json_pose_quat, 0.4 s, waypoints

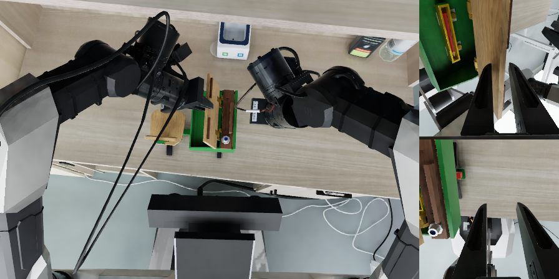R 355 -128 226, 28 3 -96, -4 -100 -4, 27. L 363 10 243, -2 -67 -74, -3 -74 67, 14. Camera 152 -2 830, 23 0 -97, 2 -100 0
{"right": {"position": [0.355, -0.128, 0.226], "rotation": [0.017, -0.990, 0.021, -0.141], "gripper": 0.027}, "left": {"position": [0.363, 0.010, 0.243], "rotation": [0.360, 0.933, -0.017, -0.003], "gripper": 0.014}}

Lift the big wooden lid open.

{"right": {"position": [0.355, -0.127, 0.226]}, "left": {"position": [0.362, -0.021, 0.243], "rotation": [0.360, 0.933, -0.023, -0.004], "gripper": 0.027}}
